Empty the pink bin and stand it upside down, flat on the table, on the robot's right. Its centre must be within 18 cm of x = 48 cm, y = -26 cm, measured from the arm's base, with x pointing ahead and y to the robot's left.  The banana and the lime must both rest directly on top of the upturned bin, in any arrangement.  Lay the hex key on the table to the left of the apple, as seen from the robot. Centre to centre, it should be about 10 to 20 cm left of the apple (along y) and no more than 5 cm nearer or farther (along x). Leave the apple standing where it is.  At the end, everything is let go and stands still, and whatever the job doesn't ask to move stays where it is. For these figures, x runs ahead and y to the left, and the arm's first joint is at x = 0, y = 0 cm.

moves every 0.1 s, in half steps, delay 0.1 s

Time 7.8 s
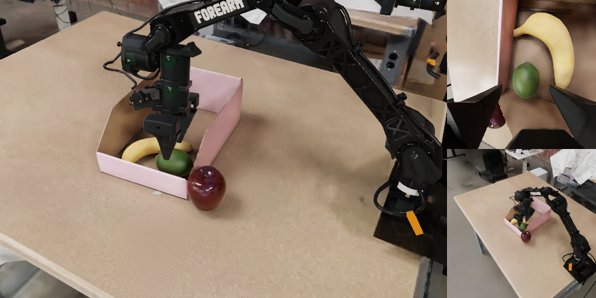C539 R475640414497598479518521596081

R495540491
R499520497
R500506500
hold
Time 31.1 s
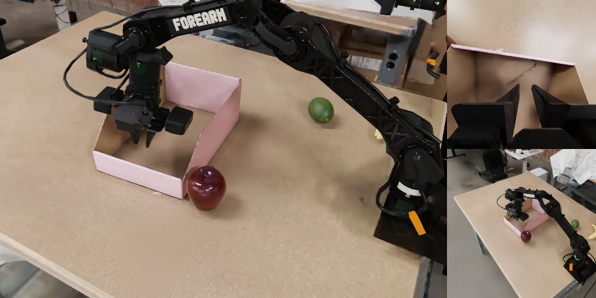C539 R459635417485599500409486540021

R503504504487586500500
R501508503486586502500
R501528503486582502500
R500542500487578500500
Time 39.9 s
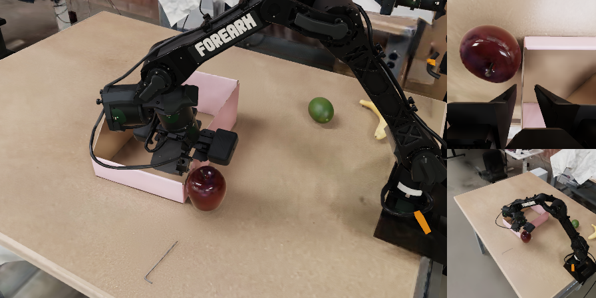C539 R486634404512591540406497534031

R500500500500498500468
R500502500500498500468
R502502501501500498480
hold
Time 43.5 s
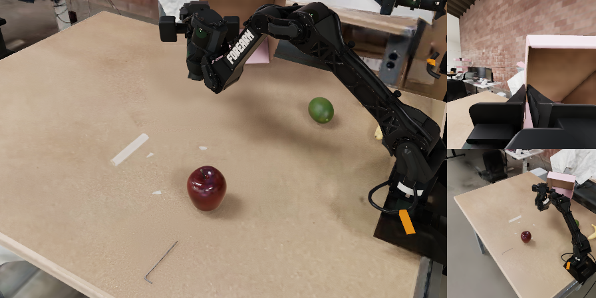C539 R485600499502481598600498498002

R498542454473498500498
R500548455471498499498
R498550454470500498498
R497554456471500499498
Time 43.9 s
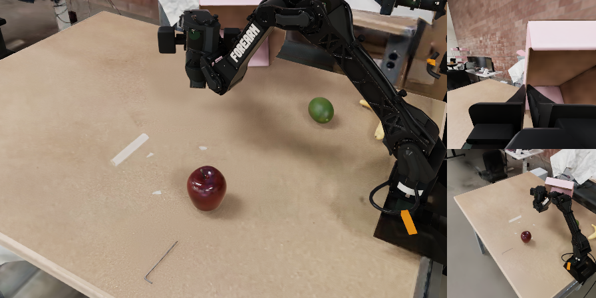C539 R485606491502499600600498498002

R498558459471498499498
R499560462479498498498
R499552466487500500498
R500556469494500499498
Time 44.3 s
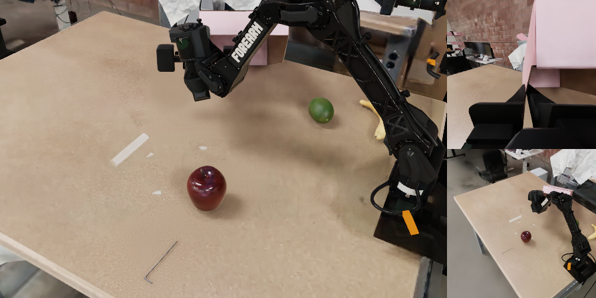C539 R484617483501515599600497499002

R500558469
R500554473
R500548478
R500528487
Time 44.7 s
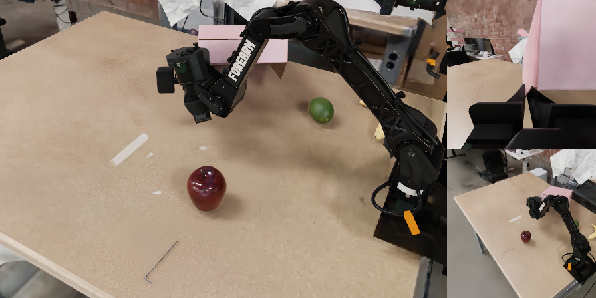C539 R484628477501516599600496500002

R500510496
hold
hold
R499500502499500502514
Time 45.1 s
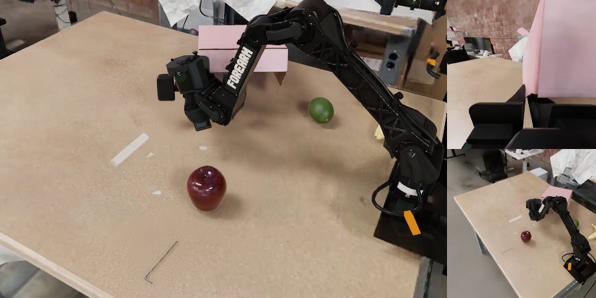C539 R485630476501516599600497500002

R500502500498500499512
R499522493500500500509
R499542488
R498554486
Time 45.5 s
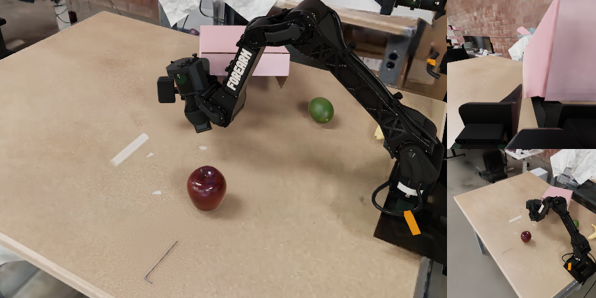C539 R485634475501516599600496500013

R497548487
R498542481497500501500
R502538474496500500500
R501522443484498501500
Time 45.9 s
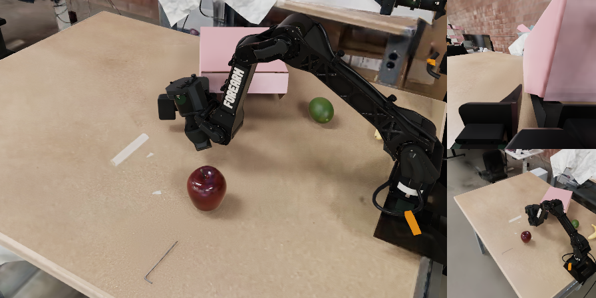C539 R485643472501518598600496500013

R502506414473498500500
R502492396461500498500
R502488392453500497500
R501488436470500501500
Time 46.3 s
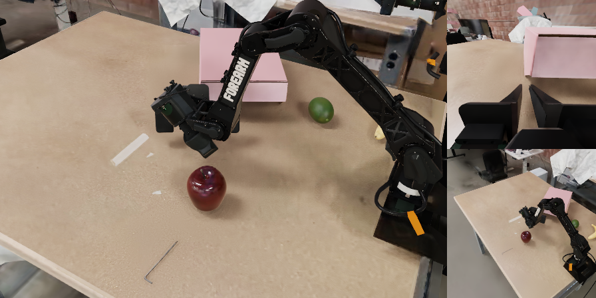C539 R485642453502541591600495500013

R503498477488500501500
hold
hold
hold
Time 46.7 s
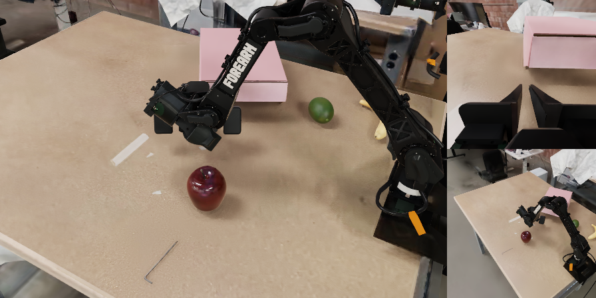C539 R486641451502545589600495500013

hold
R525472481489506499540
R549444464478514496540
R595448471475516497530
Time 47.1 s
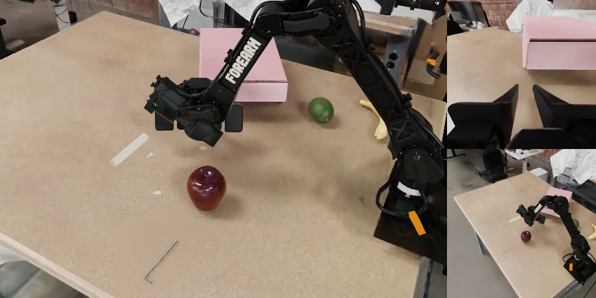C539 R490636447506551586600494496045

R625464486480512499510
R644482502486510502500
R641490507487508500500
R641494512488506501500
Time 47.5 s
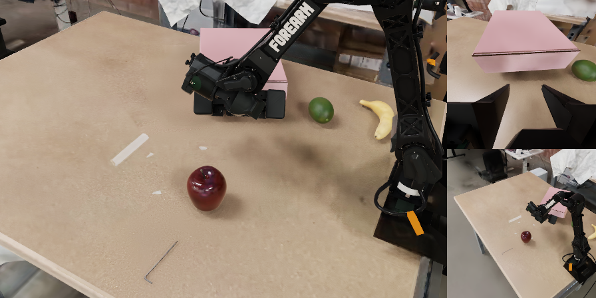C539 R516630447513561578599494488055

R640494514490506502500
R643494513490506502500
R643496513488506501500
R640494514490506502500
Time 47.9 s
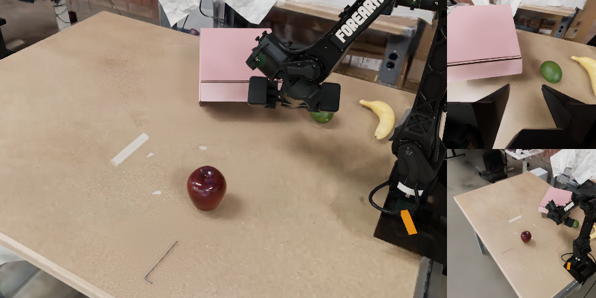C539 R545628450515567572599495485055

R640492514490506502500
R643494513490506502500
R643494513490506502500
R641492512490506502500
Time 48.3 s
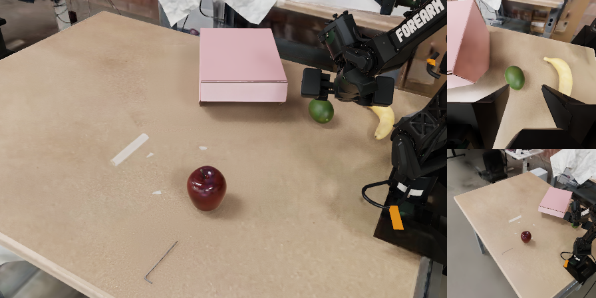C539 R573626453517573567598496480055

R640490514490506502500
R619492512490504502500
R600492509493504501500
R554498504
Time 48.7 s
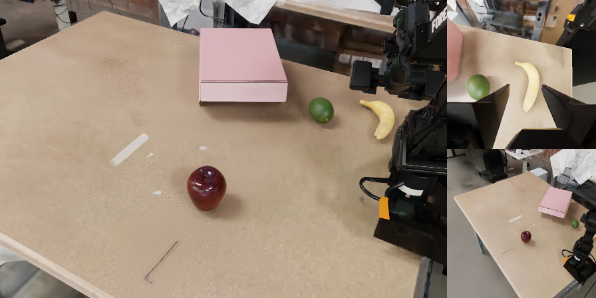C539 R597625455518577561597496477055

R517500502
hold
hold
hold
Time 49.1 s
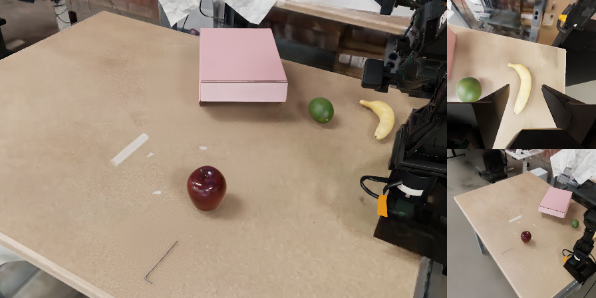C539 R599624455518577561597496476055

R508542515
R514584529
R514600534
R510592534
R505570525
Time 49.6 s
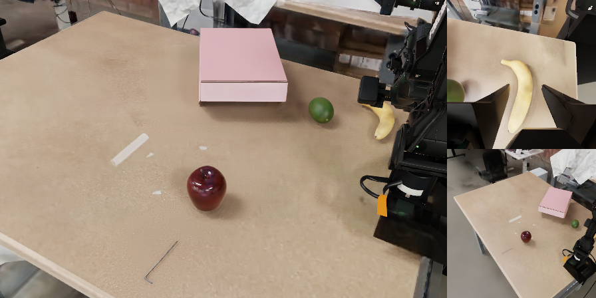C539 R602642461518578560597496476055

R505550521
R501524512
R502506505
hold
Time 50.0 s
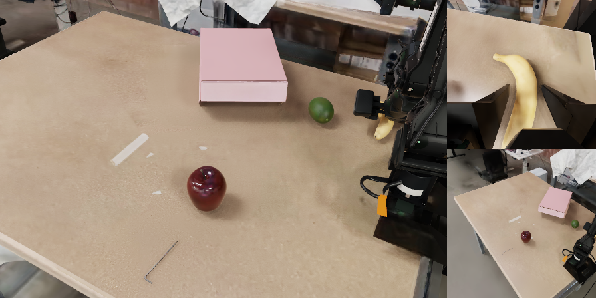C539 R603648463518578560597496476055

hold
hold
R500500500500502500460
R500502500500502500460
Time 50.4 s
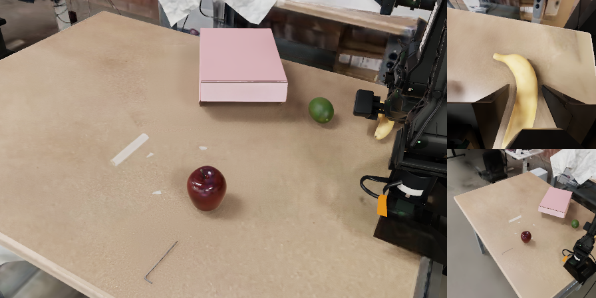C539 R603648463518578560597496476043

R500500500501500498471
R500500500500500500479
R501502498498500499479
R500500500500500500479
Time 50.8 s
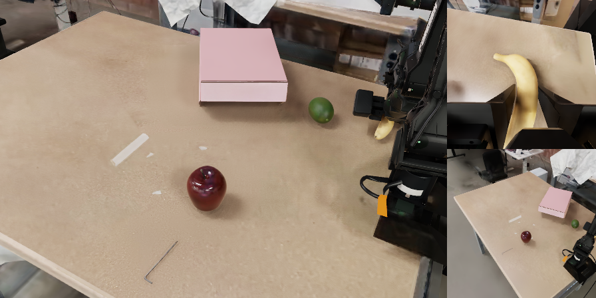C539 R603648464518578561597496476035

hold
hold
hold
hold
